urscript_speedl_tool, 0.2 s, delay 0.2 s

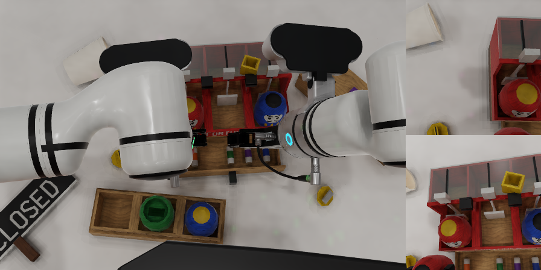R 78 614 227, -24 93 28, 97 23 6, 59. L -40 648 239, -1 95 31, 100 -2 9, 52. Camera 764, 0 93 36, 100 0 0

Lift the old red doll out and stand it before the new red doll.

speedl(in_tool([-0.005, 0.000, -0.003, 0.01, -0.01, 0.00]), a=5) # right
rq_move(25) # right
speedl(in_tool([0.078, -0.002, 0.030, -0.02, -0.01, -0.01]), a=5) # left
rq_move(213) # left
